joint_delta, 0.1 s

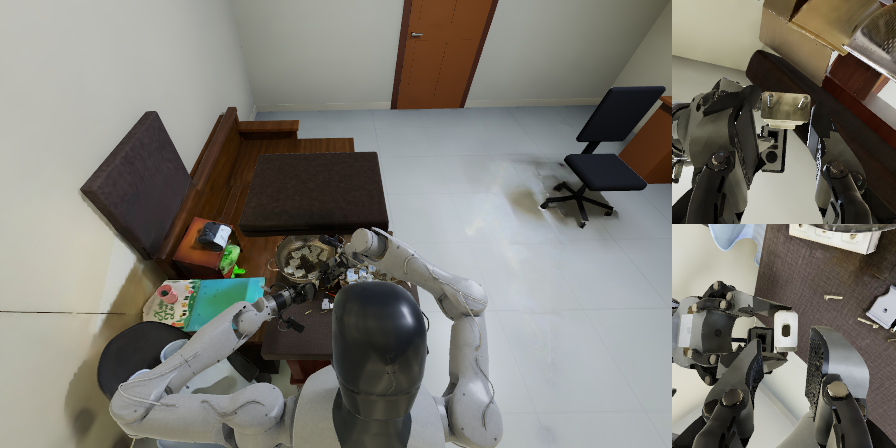R joints 16 -74 4 -74 52 36 57, 439 121 168, -6 69 -73, 23 -70 -68, 28. L joints 21 -3 -15 -125 161 13 9, 417 155 142, 55 -80 -25, 62 59 -52, 29. Camera -107 54 1078, 66 1 -75, -1 -100 -2

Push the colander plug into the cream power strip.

R494493498503498498494499 L500500500500500500500475
